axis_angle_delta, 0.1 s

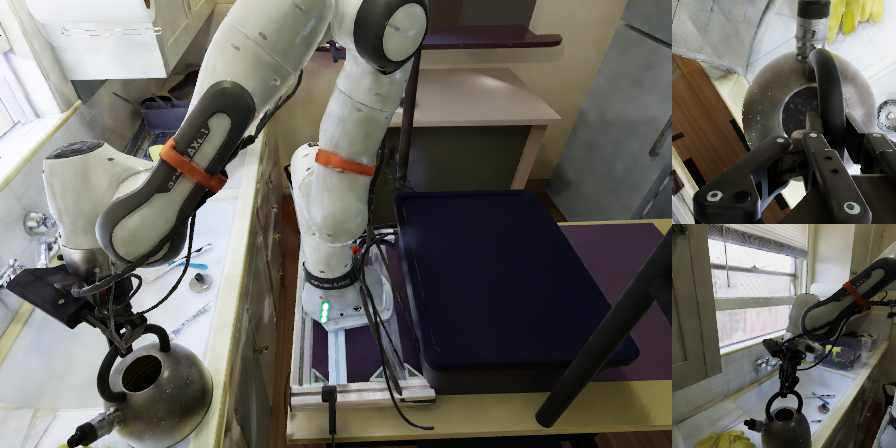R 348 248 250, 8 25 -97, 87 -48 -5, 19. Camera -13 617 852, -1 -75 -67, -100 1 0

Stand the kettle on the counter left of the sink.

position: 0.7 3.1 0.6; rotation: 0.60 -0.32 -0.73 2.7; gripper: 0.0
